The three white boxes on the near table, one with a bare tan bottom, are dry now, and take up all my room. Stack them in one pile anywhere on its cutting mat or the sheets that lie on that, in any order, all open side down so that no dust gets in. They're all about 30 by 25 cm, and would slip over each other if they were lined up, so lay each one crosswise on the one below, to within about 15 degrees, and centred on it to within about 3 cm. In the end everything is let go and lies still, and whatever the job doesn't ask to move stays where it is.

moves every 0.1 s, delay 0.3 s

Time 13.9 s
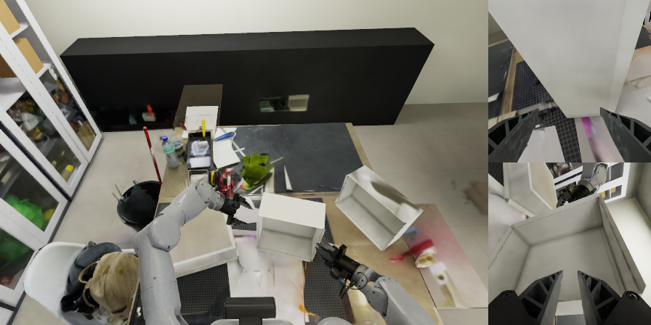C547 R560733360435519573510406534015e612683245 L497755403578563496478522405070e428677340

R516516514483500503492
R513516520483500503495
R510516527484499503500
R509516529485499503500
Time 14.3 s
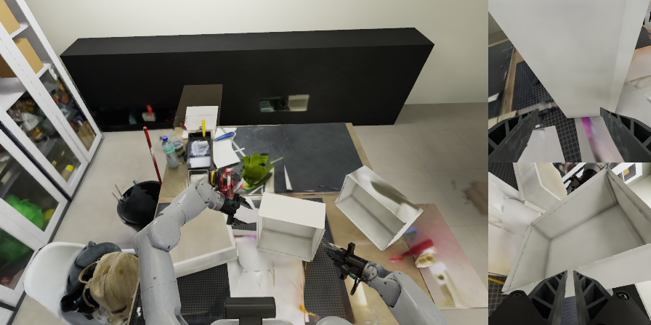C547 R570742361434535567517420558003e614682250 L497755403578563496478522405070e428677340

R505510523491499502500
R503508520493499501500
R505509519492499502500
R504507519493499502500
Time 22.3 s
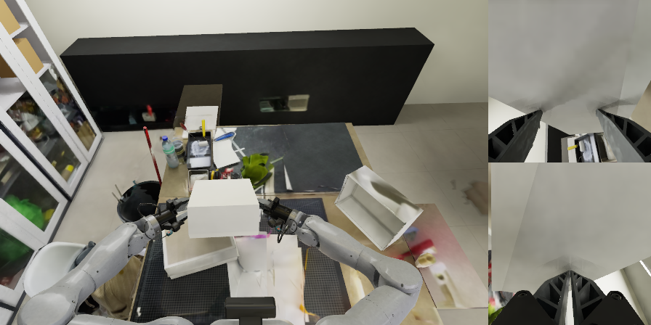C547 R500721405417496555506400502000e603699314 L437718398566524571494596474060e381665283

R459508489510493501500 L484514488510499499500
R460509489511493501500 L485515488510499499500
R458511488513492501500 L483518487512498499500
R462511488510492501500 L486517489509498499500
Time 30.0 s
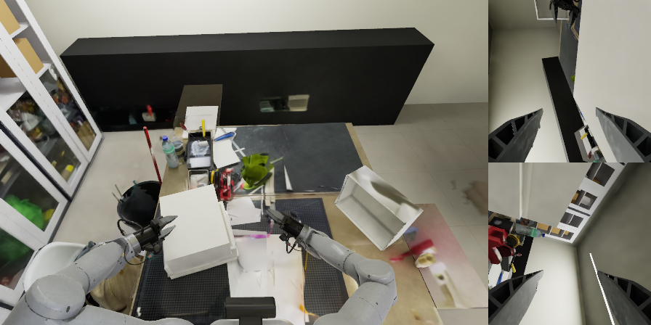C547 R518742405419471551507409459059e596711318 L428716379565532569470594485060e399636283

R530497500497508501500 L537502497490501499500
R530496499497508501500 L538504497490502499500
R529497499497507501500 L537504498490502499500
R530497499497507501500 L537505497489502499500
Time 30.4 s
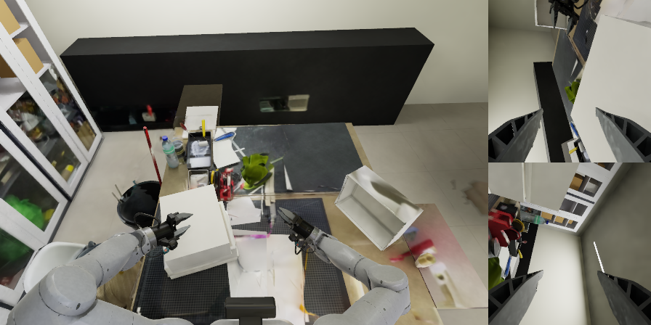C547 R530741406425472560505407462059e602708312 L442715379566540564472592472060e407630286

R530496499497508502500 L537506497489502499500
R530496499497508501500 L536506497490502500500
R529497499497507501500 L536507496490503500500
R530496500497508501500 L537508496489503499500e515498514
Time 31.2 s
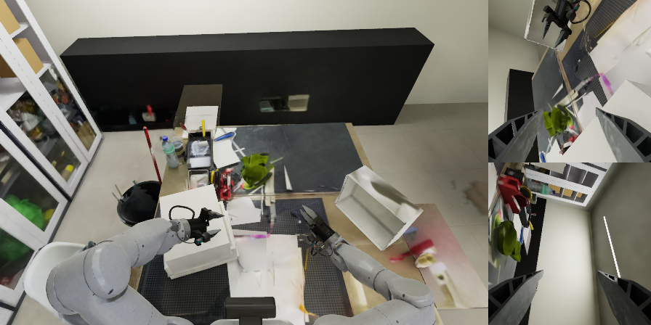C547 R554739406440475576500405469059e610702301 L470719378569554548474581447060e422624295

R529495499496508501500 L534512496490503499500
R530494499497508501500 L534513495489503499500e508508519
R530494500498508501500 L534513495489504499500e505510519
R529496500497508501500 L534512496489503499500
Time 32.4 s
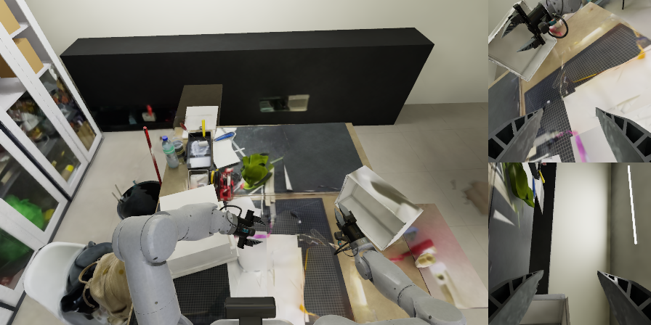C547 R592735405471486595496401484059e616693284 L512736372575565510470548417060e440634320

R528495499497508502500 L527523494491502500500
R529495499497509502500 L528524494492502500500
R528495499496509501500 L527524494492502500500
R526494499496508502500 L525523494492502500500e511528517
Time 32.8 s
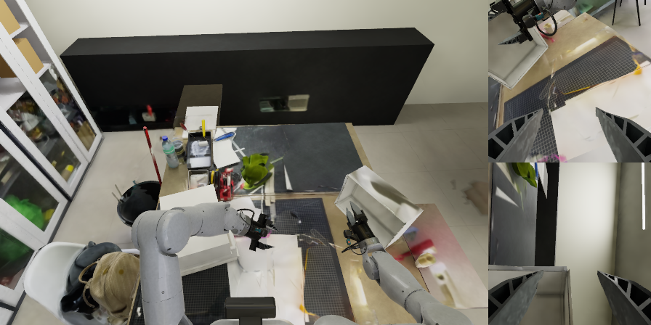C547 R604733405482490598496401489059e617691280 L524744370576565499468536413060e444643328

R524494499497507502500 L522521496494502500500e509526514
R519495499498505501500 L519517496495501500500
R515496499498504501500 L515513497496501500500
R513497500498504501500 L511510498497501500500
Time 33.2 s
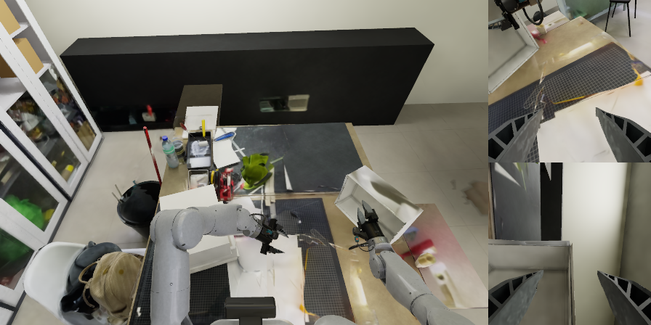C547 R615732404493495600497400495059e618689277 L533752368575565491466527410060e450652335

R511497500499504501500 L509509499497501501500
R509498500499503500500 L508507498
R507498500 L507505499499500500500
R506498500499502501500 L505504499
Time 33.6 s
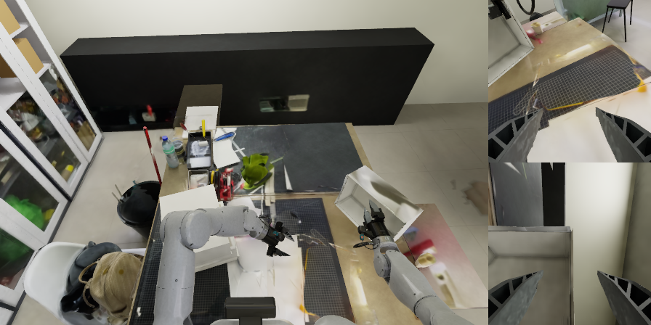C547 R622731404500498600498400498059e618688275 L539758367575564486465522409060e453659338

R506499500 L504504500499500500500
R505498500 L504504500
R505499500500502500500 L504504500499501500500
R506499500 L504503499
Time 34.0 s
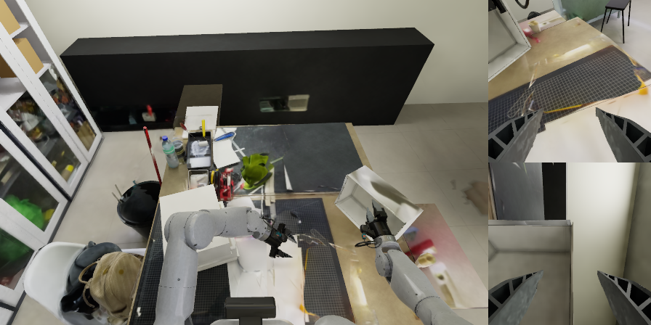C547 R625730404503500600499400500059e618688274 L542761366575564484464519409060e455662339

R504499500 L503502500499500500500
R503499500
R503499501
R502499501
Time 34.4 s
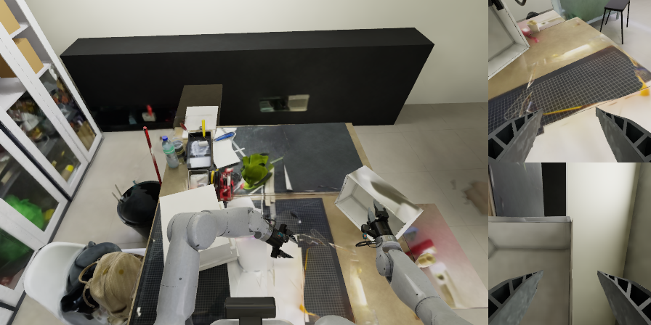C547 R626730404504500600499400500059e618687274 L544762366575564483464518409060e456664339

hold
hold
hold
R506500509499503500488
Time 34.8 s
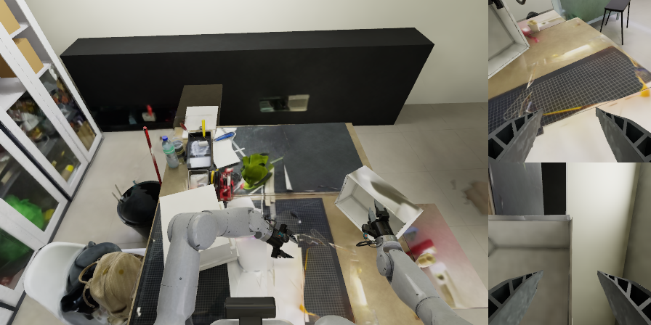C547 R627730404505500600499400500059e618688274 L544762366575564483464517408060e457664340

R512500517499506500488
R512498522500507500481
R511499523501507500487
R508499519501505500487
R505500515500503500492
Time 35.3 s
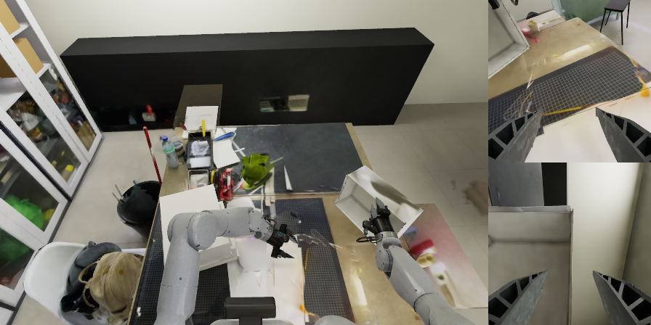C547 R631730408511501599499400501046e618689277 L544762366575564483464517408060e457664340

R504500510500502500493
R503500507500502500500
R501500504500501500472
R499500502500500500473
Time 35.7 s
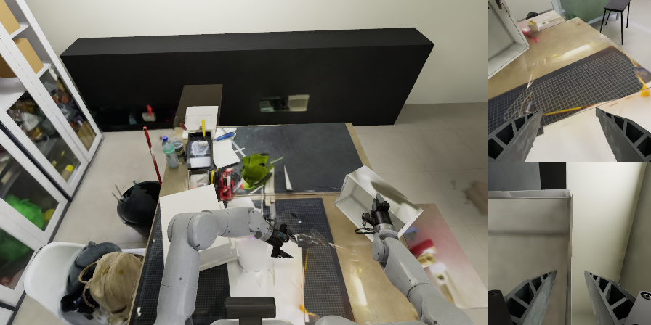C547 R634730414518500598499400500030e617691283 L544762366575564483464517408060e457664340

R500500501500500500487
hold
hold
hold
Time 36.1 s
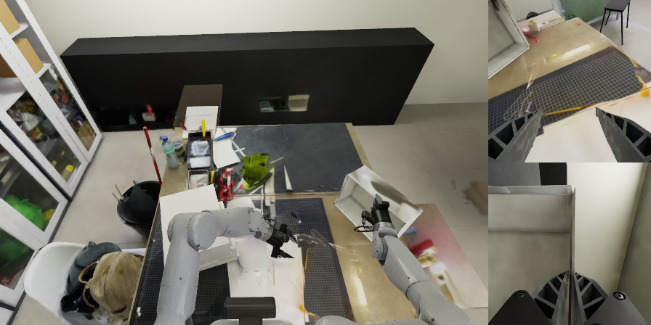C547 R635730416519501598500400501002e617691284 L544762366575564483464517408060e457664340

R499496500
R499493500
R498486499
R495480499
R494479498
R494481497
R495488498
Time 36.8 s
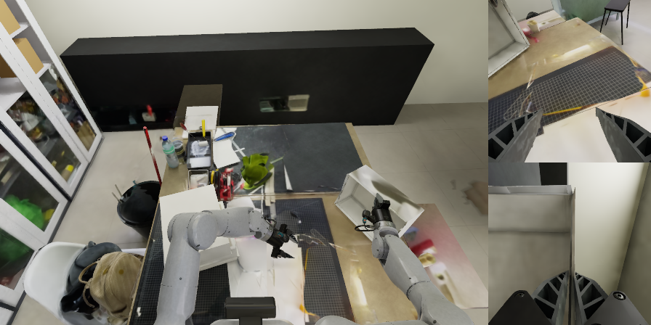C547 R635729416520502598500400502002e617691283 L544762366575564483464517408060e457664340

R497494500
R497498500
R497498500
R497498500
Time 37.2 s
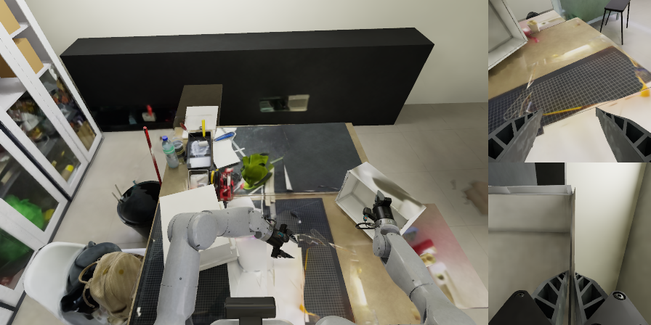C547 R634723415520501598500400501002e617689280 L544762366575564483464517408060e457664340

R497498500
R499498500
R500498500
hold
hold
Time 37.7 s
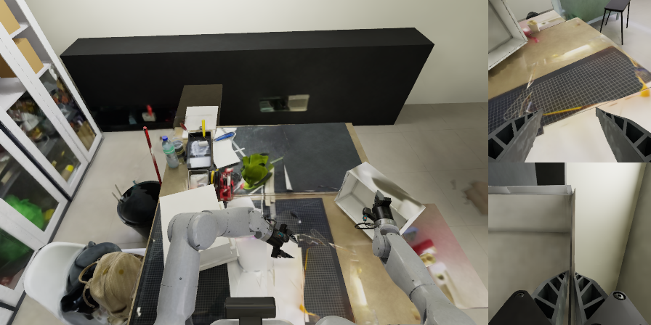C547 R634723415520501598500400501002e617689280 L544762366575564483464517408060e457664340

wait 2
R494500492500498500499
R489500485500496500499
R485502476500495500499
R483504469499494500499
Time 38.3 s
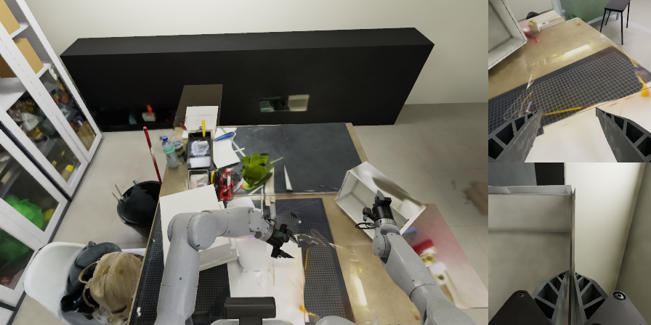C547 R633722414519500598500400501002e617689279 L544762366575564483464517408060e457664340

R486504473499494500499
R488503473500495500499
R484503471500494500499
R481504468499493500499
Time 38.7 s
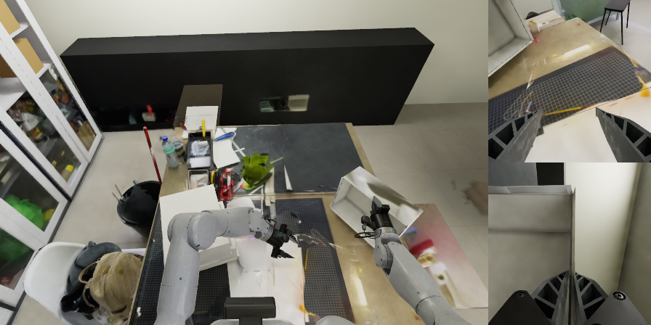C547 R626722405511500599499400500002e618686271 L544762366575564483464517408060e457664340

R490503478499496500499
R490504478499496501499
R484503473499494501499
R481504468499493500499
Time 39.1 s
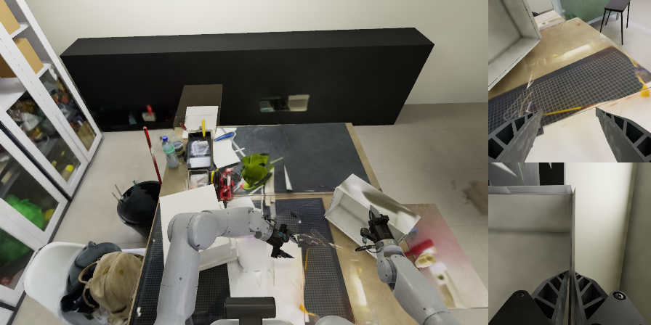C547 R619722395502500600499400500002e617683262 L544762366575564483464517408060e457664340

R491503478500496500499
R491504478499497500499
R484503473499494500499
R481503468499493501499
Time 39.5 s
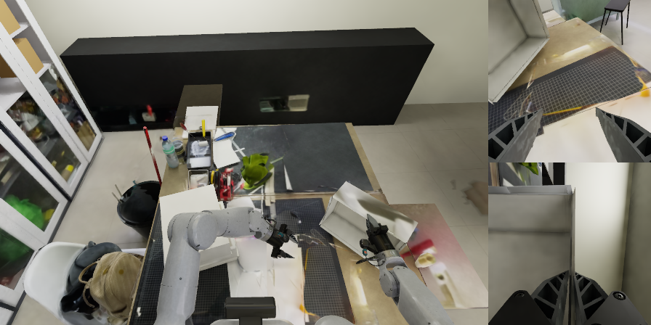C547 R613722386493500600499400500002e615681255 L544762366575564483464517408060e457664340

R491503479499497501499
R490504479499496500499
R483503473500494500499
R482504468499494501499
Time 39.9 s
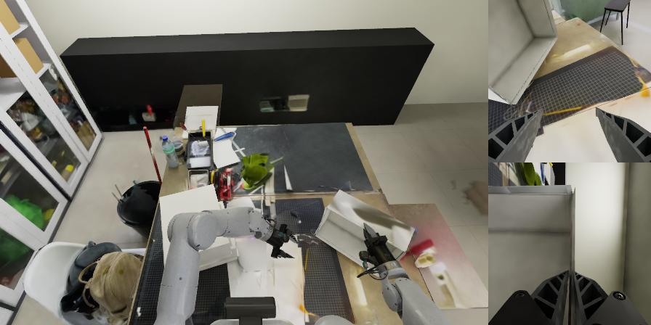C547 R606722375485500599499400500002e612677247 L544762366575564483464517408060e457664340

R490504478499496501499
R490504479499496500499
R484503473499494500499
R481504468499494501499
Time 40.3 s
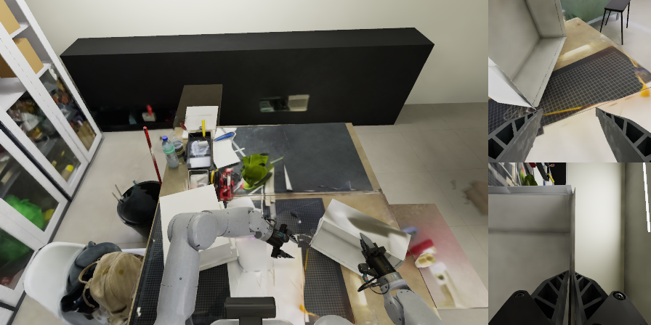C547 R600723365476500597499400500002e609674241 L544762366575564483464517408060e457664340

R490503479499497501499
R490504479499496501499
R484504473500494500499
R483506471499495501499
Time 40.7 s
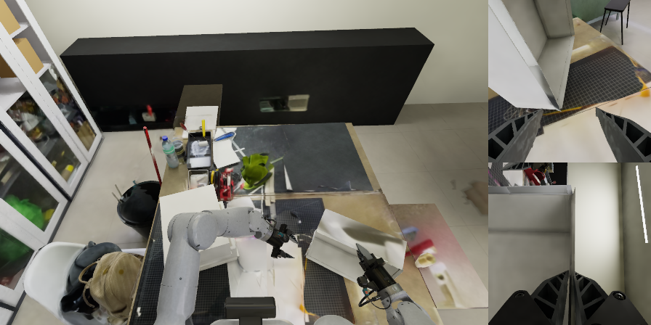C547 R594723356469500595498400499002e606671237 L544762366575564483464517408060e457664340

R489504480499497501499
R492505484499497501499
R492505485499497501499
R492506486499498501499
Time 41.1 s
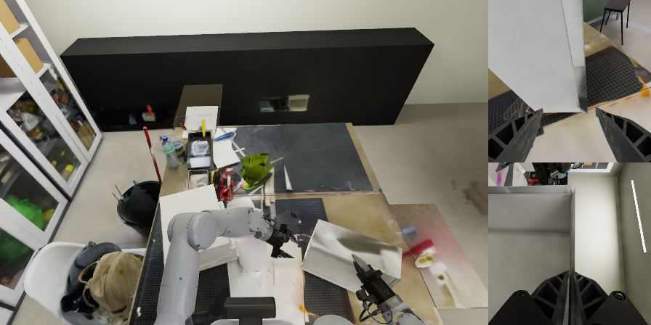C547 R587724346461500592498400499002e603668233 L544762366575564483464517408060e457664340

R493504488500498501499
R496503492
R499505496
R500507497
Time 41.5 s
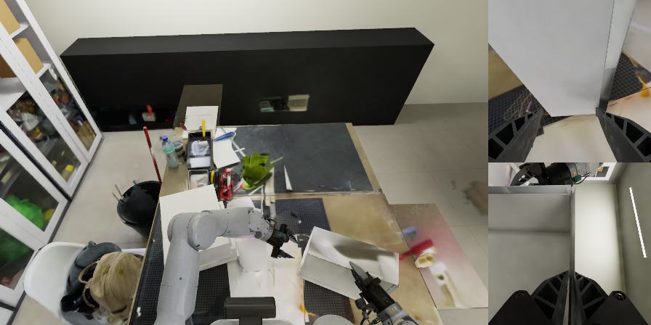C547 R583726340457500590499400499002e601667231 L544762366575564483464517408060e457664340

R500508498
R501507499
R502507499
R502507500
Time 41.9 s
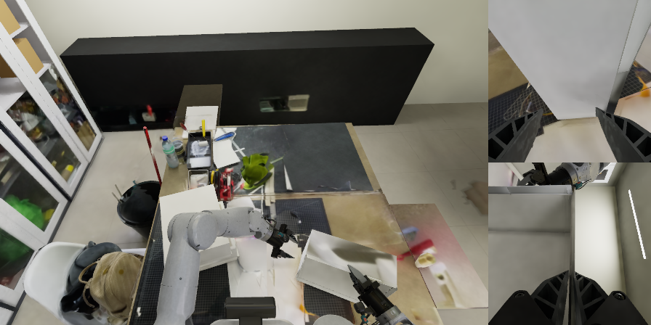C547 R582727338456500590499400499002e601667231 L544762366575564483464517408060e457664340

R503507500
R503505500
R503504500499500500525
R502502500499500500525
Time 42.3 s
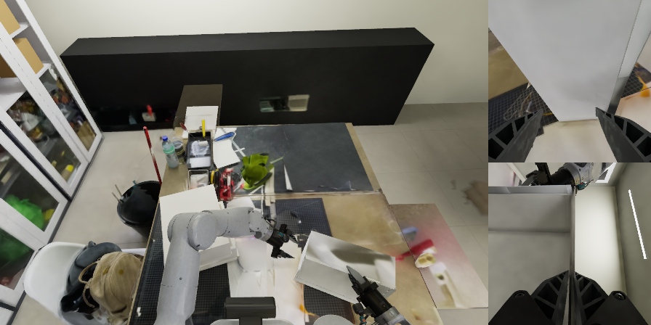C547 R582729338456500590500400499002e602668232 L544762366575564483464517408060e457664340

R502503499499500500517
R502504499
R503504499
R502503499
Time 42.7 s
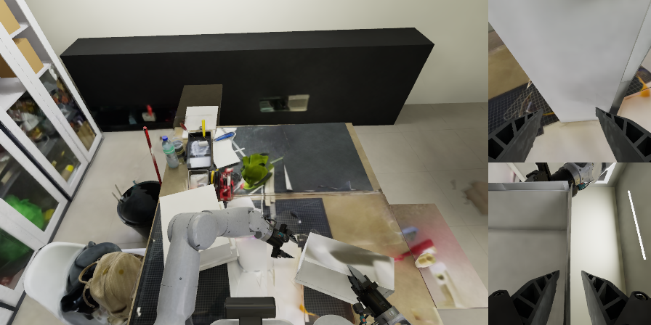C547 R582729338455499589500400499024e603668232 L544762366575564483464517408060e457664340

R501502499
hold
hold
hold
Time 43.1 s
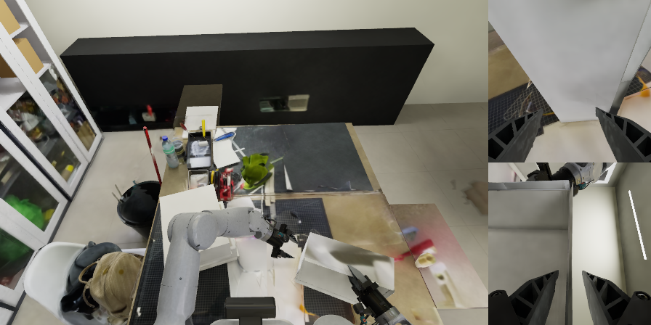C547 R582729338455500589500400499025e603668232 L544762366575564483464517408060e457664340

hold
R505501491
R509502481
R515503472
R517503468
R513502477
R516506480498500497495
R520510477497498494495
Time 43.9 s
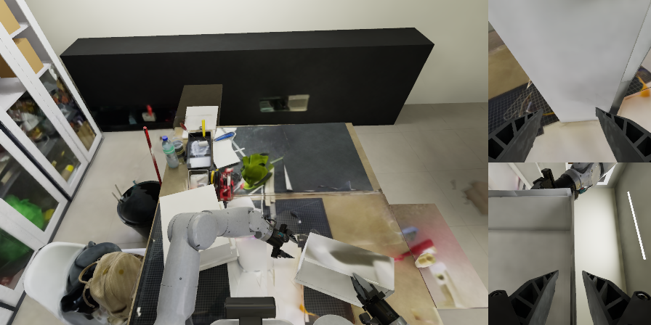C547 R586730330455500589500400500025e600666230 L544762366575564483464517408060e457664340

R522512477496499494500
R523513481494499493494
R526516482493498492494
R527515484493498492500
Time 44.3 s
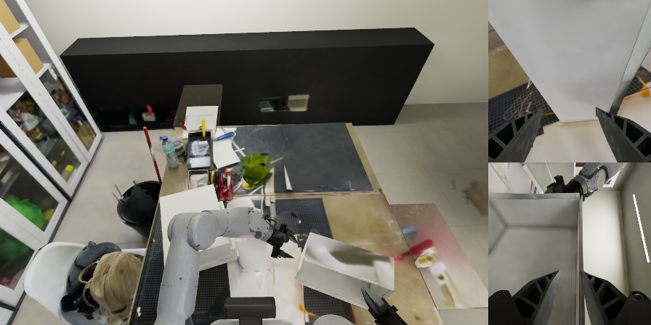C547 R592734321453505588495400503022e599664229 L544762366575564483464517408060e457664340

R528515488493498492494e503504501
R529516490492497492494e504506502
R529515492493498492500
R529515499493497492495
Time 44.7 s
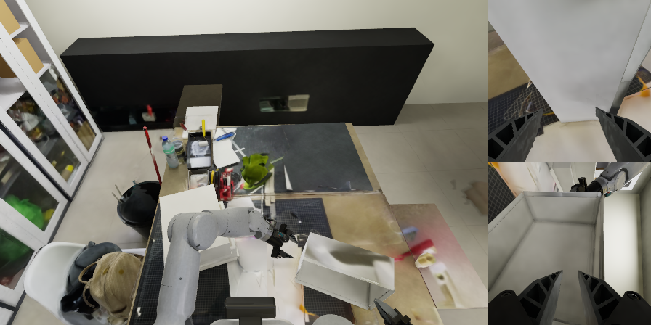C547 R603740313453519586484402513015e599663230 L544762366575564483464517408060e457664340

R530517503492496493500
R528516505493495493500
R523516515494494493496
R519516525494493494500
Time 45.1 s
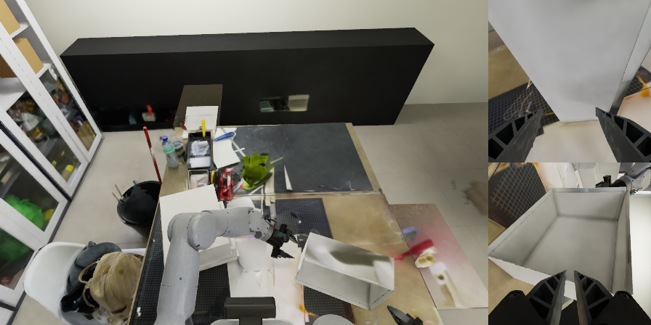C547 R615747310452534581473406523005e602665233 L544762366575564483464517408060e457664340

R515514528495492495500
R512513527496492495500
R510513525496494495500
R507511521497495496500
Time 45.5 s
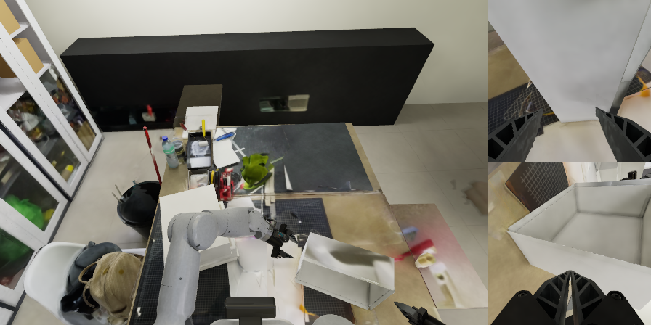C547 R624754316450546573463412529000e608669241 L544762366575564483464517408060e457664340

R505508517498495497500
R505506514498496498500
R504505512498498498500
R503505509498498498500
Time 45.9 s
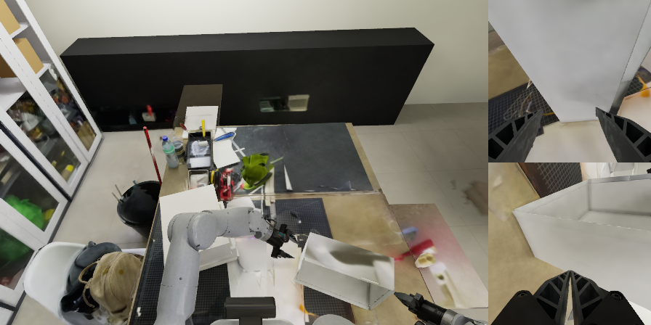C547 R628758324448552567456416531000e612673249 L544762366575564483464517408060e457664340

R502503507
R502502506499499499500
R502502506e502498510
R502502505499498499500e503498511
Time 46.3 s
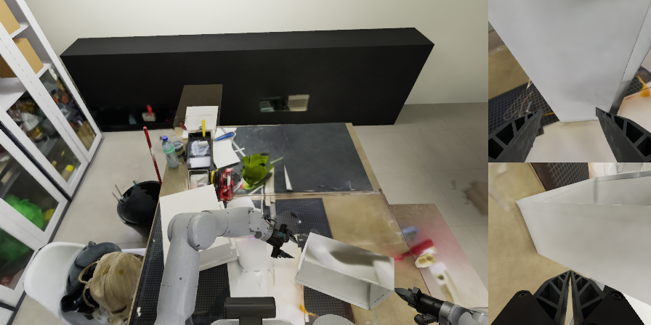C547 R630761329447556563452418532000e614676253 L544762366575564483464517408060e457664340

R501504503
R501503505
R500501504
R499500502
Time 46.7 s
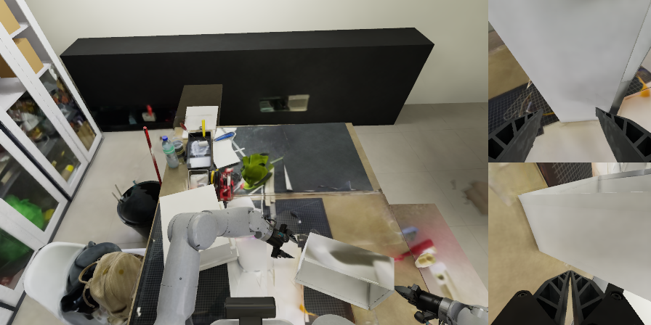C547 R632762331447558562451420533000e615676256 L544762366575564483464517408060e457664340

hold
hold
R500499501
R500499501
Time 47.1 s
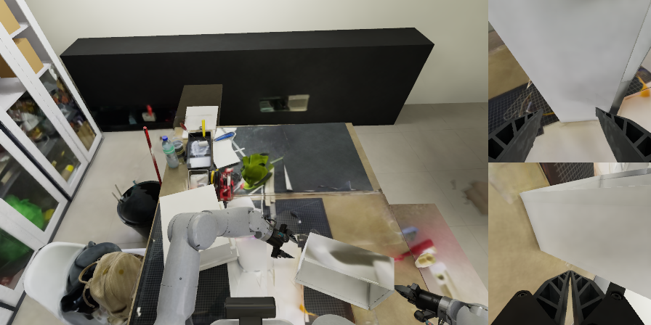C547 R632763331447558561450420533000e615676258 L544762366575564483464517408060e457664340

R500499501
hold
R491500503 L504499495
R482500505 L509499491
R478498507 L514499490
R481497507 L515499492
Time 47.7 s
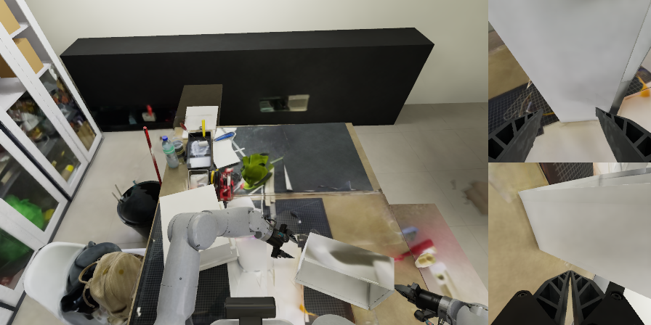C547 R632762332447558561450420533000e615676257 L544762365575564483464517408060e457664340

R485498506 L513499494
R487498505 L511499495
R490498504 L508498496
R492497504 L507497496500501498500
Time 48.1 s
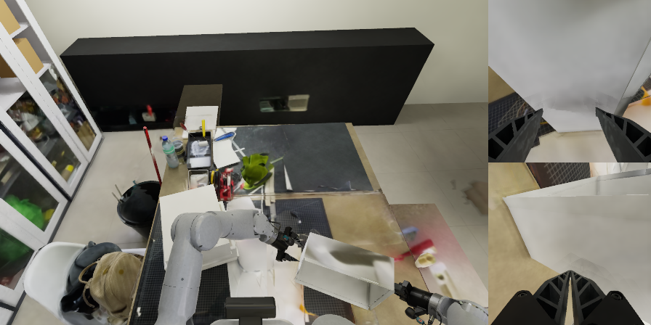C547 R625763334447559561450420533000e615675255 L549762362575564482464517408060e459664339

R491497504501499502500e501496505 L507496494
R489496505502498503500e501497506 L508495493
R488494504501498503500 L507492493
R490490505502498503500 L507489494499502498500
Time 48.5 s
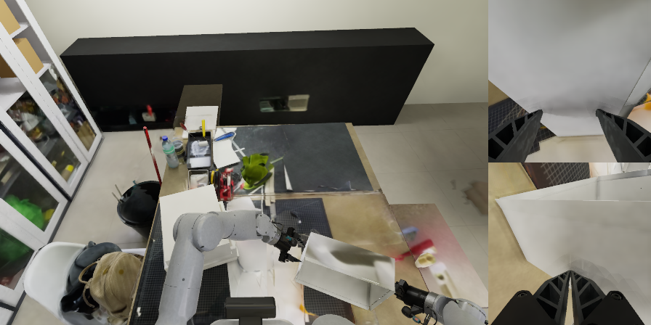C547 R623763334448559561450421534000e614674254 L551762362575564483464518408060e461664339

R490483506502498503500 L507481494499502497500
R489476507502498503500 L506475495
R488472508502499502500 L506471497
R488471509 L505470498
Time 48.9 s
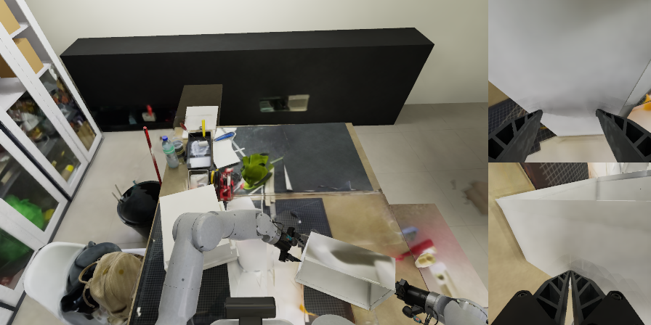C547 R623761334447559561450420534000e614672254 L551760362574564483464517408060e460662338

R488474510502498503500e496486499 L505475498
R488479509502498503500e497487504 L505480498
R488490505501498502500 L505488495
R489495504501499502500 L506493493
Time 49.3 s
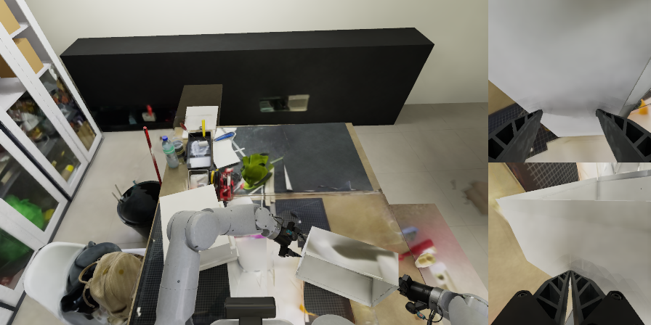C547 R623753335447560561450421534000e612669251 L550752363575564483464517408060e458658337

R489496504502499503500 L506495493
R489495505502498503500 L507495493
R489496504502498503500 L507495493
R490496505502499503500 L507495493
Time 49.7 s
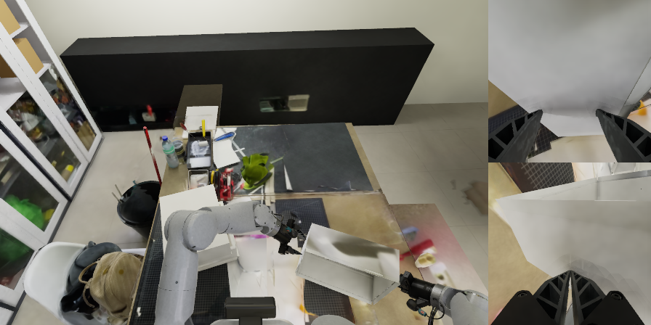C547 R622749336447560561449421534000e611666252 L550749364575564483464518408060e457656336

R490496505502499503500 L507495493
R490496505501499503500 L507495493
R490496505501498503500 L507495493
R483494510504497503500 L501491496502501498500
